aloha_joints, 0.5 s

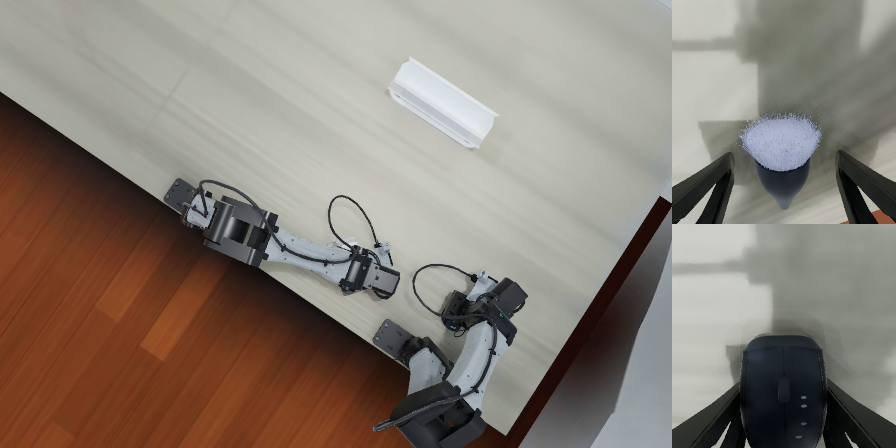R joints -14 72 29 -48 0 -19, 150 -348 18, -1 0 -100, 8 -100 0, 51. L joints -77 120 83 -54 0 -38, 88 -60 17, -1 2 -100, -62 -78 -1, 80. Camera 105 -10 1157, 4 3 -100, 56 -83 0
[-1.338, 2.097, 1.445, -0.935, 0.003, -0.666, 0.82, -0.245, 1.251, 0.503, -0.834, 0.004, -0.324, 0.52]

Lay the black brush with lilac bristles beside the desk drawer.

[-1.339, 2.084, 1.451, -0.954, 0.003, -0.668, 0.18, -0.243, 1.253, 0.494, -0.819, 0.006, -0.324, 0.11]
